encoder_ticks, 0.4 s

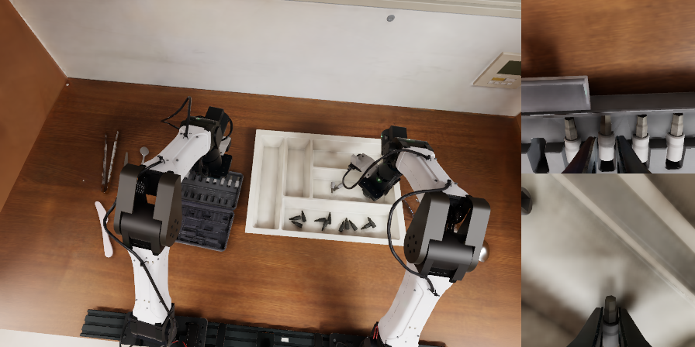R joints -3 128 95 -58 -2 -46, 418 -266 18, -2 3 -100, 68 -73 -4, 11. L joints -9 126 96 -59 -1 -1, 420 193 31, 0 0 -100, -12 -99 0, 13. Camera 58 35 845, 43 3 -90, 10 -99 2
2016,3502,3126,1393,2030,1522,11,1949,3483,3144,1381,2040,2036,13

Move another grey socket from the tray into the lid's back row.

2015,3465,3129,1387,2034,1521,5,1948,3442,3136,1380,2048,2042,13
